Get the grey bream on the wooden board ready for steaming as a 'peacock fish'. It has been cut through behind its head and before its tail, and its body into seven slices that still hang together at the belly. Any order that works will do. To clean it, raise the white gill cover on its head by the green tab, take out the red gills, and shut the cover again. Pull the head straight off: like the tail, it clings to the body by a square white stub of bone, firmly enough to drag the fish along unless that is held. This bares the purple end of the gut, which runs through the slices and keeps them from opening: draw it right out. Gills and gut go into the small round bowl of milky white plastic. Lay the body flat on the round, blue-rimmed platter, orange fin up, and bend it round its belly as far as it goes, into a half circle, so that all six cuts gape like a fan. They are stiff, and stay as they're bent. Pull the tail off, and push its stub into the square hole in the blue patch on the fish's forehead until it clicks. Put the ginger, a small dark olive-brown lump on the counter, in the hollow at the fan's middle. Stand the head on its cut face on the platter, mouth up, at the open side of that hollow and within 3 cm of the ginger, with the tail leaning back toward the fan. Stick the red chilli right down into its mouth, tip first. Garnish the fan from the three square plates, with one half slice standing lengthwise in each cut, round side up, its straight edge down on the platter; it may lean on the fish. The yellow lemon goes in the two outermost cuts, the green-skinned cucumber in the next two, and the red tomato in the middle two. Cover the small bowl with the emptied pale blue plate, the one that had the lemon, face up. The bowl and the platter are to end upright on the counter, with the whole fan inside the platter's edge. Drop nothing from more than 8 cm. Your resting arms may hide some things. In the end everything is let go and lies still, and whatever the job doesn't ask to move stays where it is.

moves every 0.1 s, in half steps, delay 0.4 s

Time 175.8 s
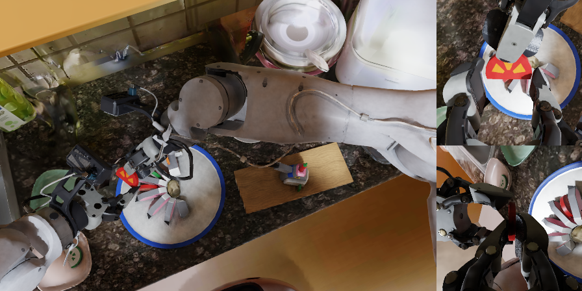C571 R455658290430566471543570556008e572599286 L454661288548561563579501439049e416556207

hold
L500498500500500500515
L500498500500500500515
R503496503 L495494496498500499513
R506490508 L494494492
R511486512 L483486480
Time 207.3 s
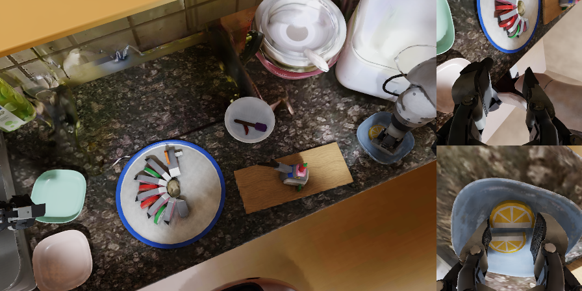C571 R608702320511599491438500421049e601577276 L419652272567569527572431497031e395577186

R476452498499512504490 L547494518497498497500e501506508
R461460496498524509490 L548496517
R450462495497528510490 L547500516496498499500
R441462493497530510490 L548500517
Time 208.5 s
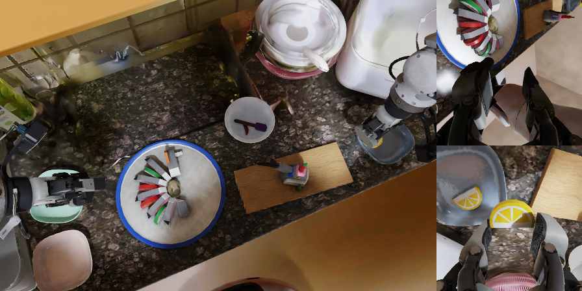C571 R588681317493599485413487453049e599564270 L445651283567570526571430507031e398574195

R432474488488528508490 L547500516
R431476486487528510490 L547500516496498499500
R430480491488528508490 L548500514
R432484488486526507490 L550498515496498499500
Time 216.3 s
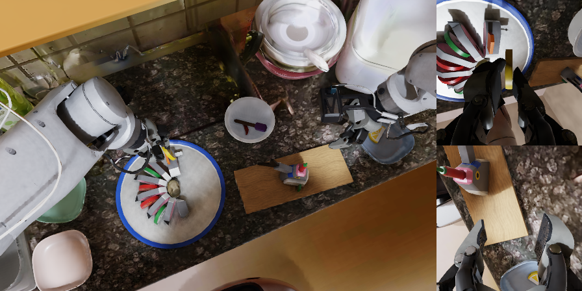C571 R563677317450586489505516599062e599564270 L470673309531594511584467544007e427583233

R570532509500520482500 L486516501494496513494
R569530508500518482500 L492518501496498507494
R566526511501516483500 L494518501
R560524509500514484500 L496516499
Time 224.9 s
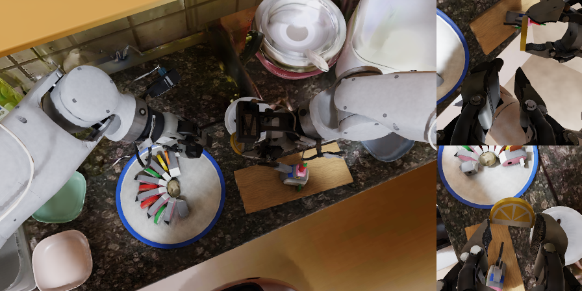C571 R511662307430571500500500600049e598561269 L495652303571571500571429500012e423587232

R483500496505494512490 L511508499
R485498496505494509490 L510508498
R488498498502496507490 L508508499
R493500502 L508508499
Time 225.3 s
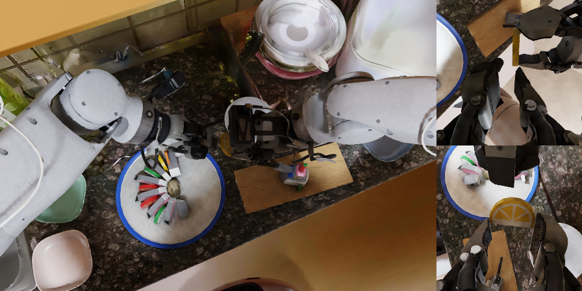C571 R506661306425566499496497600049e599564270 L497653303571571500571429500012e424588232

L508508499
L507510501
L508510499
L506506499
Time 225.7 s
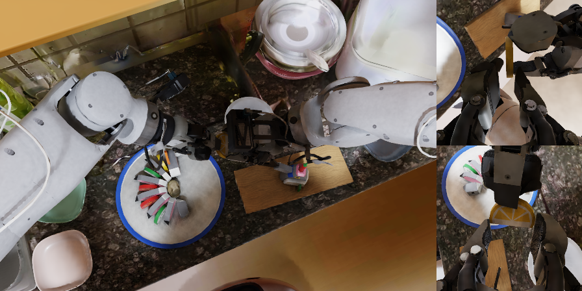C571 R503660305420560498493493599049e599567272 L499655303571570500570429500012e425589233

hold
hold
hold
L500502500500500500488
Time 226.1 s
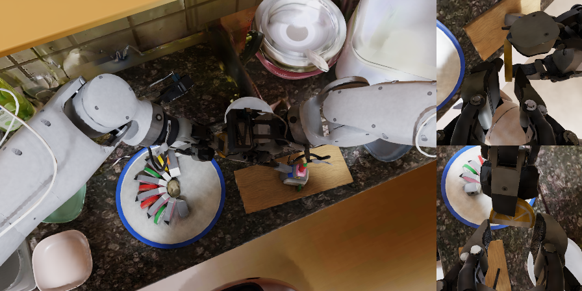C571 R503661305420560498493493599049e599567272 L500656303571570500570429500012e426590233

L500502500500500500488
L500500500500500500493
L500500500500500500494
L500500500500500500494
hold
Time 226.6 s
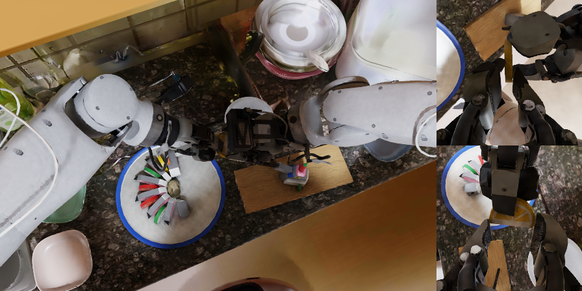C571 R503661305420560498492493599049e599567272 L501657303571571500571429500008e426590233

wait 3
R501498498500500500514
R501498498500500500514
R507494501500500500512 L497494500
R513492497 L492490501
R527484499 L482482500
R538478498 L474478499
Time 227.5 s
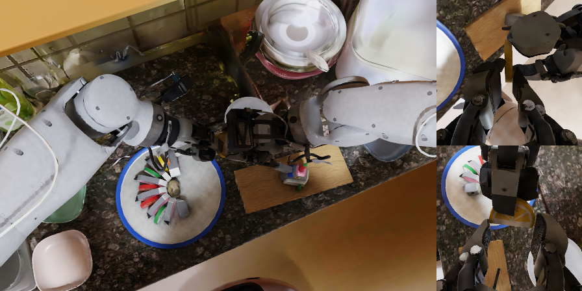C571 R503661305420560498493493599054e599567272 L501657303571571500571429500007e426590233

R544484500501502498500 L476488491502498507494
R542496496500504497500 L480502483501500514494
R547514490498506496500 L476518467500500521494
R551526488498506496500e544516482 L469528459499500526494
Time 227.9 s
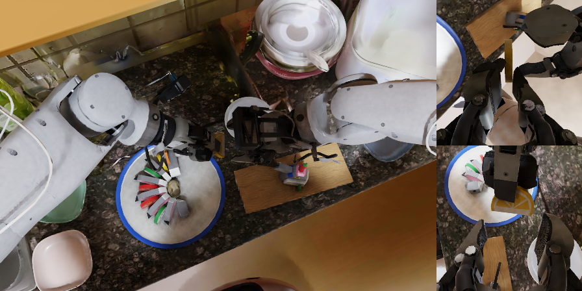C571 R506658305420560498492493599061e602566270 L498655303571571500571429500007e425589233

R557534488497506495500e547520482 L466530451500500528494
R557534488497508495500 L467530449501500527494e478480476
R557534488497508495500 L467530449501502527494e477484478
R558534486497506495500 L470532449499502526494
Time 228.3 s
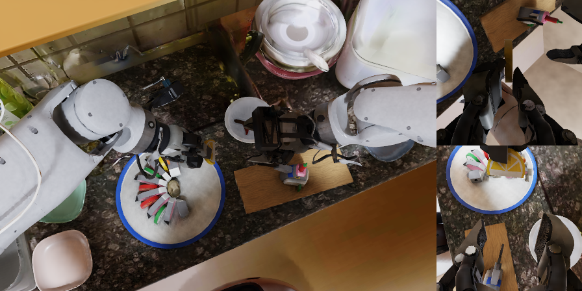C571 R515658304421561500495493600061e609565266 L494657298562578500578438501007e422584230

R559534489497506495500 L470530452501500527494
R557534488497508495500 L467532449501500527494
R554532485497508495500e538518477 L469530450501500527494
R553532487498508496500e535518477 L469530453500500528494
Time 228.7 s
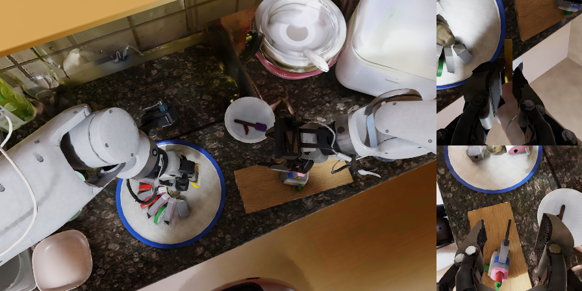C571 R527665302424565502499495600061e617569262 L487665288545589500589455501007e418580226

R546528489498508496500 L472526458501502527494
R542526491497508495500 L477524462501502524494e503496500
R524514494498506496500 L486514476498502514494e500500500
R521512494500506497500 L493512481500500516494
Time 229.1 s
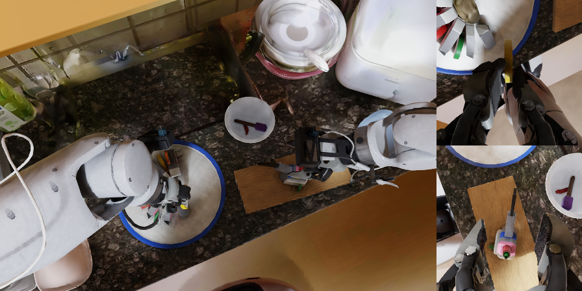C571 R537671300426568504503497600061e622571259 L481671279529596500596470501007e417577223

R522512492498504496500 L488514483501500524494
R518510494 L494508485500502516494
R514508496500504497500 L496508492501502508494
R515510497500504497500 L494514495502500507494
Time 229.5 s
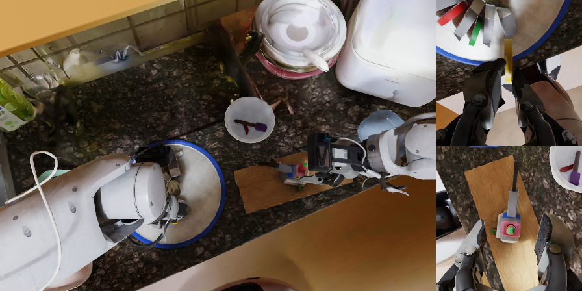C571 R545676299429570507508498600061e625572256 L476676272514599500599486501007e417575223

R509506495 L498512496e518488507
R508506496500504497500 L500512497e518486507
R511506496498506496500 L496508502
R512508495498504496500 L499510502
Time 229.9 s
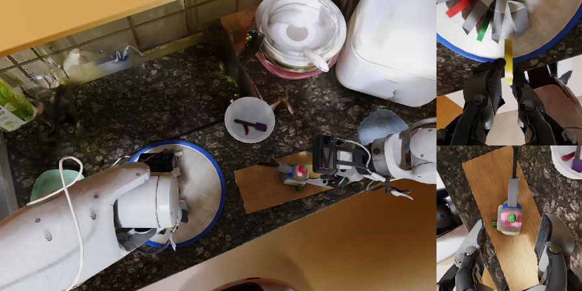C571 R548678298430571509511498599061e626571255 L474678269503600500600497501007e420574225

R511506496498504496500 L500510503
R511506496498504496500 L500512500
R511506496498504496500 L500512500
R507504498 L500508500e512494505
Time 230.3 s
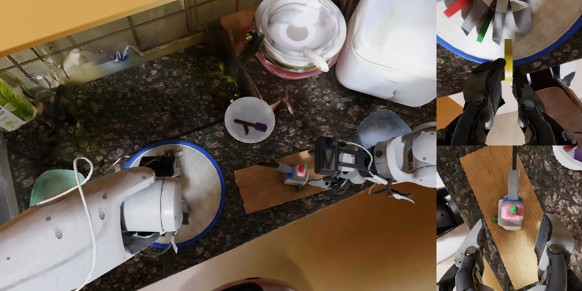C571 R551680297432573510514499599061e626571255 L474681269501600501600499501007e423573227

R503502497 Le512490505
L497498503
L500498503
L500498503
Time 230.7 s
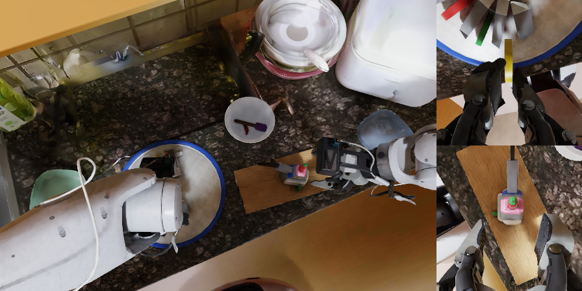C571 R553681297434574511516500599061e626570254 L474683269501600500600499501007e423574227

L500498503
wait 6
R497504500500500500491 L502502501
R493508502500502500491 L502504501
R492512501500502500493 L501506498
R490512499 L501508498
R490512499 L501510498e512496507
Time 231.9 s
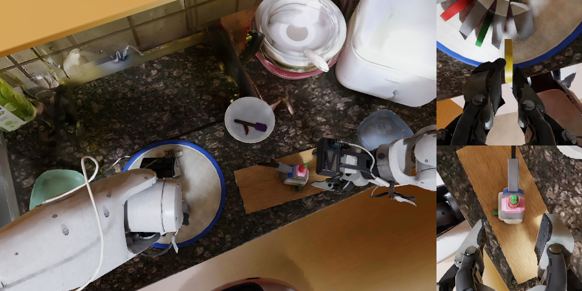C571 R553681297434575511517500599060e626570254 L474684269501600501600499501007e424573228

R493510502 L501508498e513494506
R495510503 L497506500
R495510503 L500508503499498502494
R493512502 L502512501
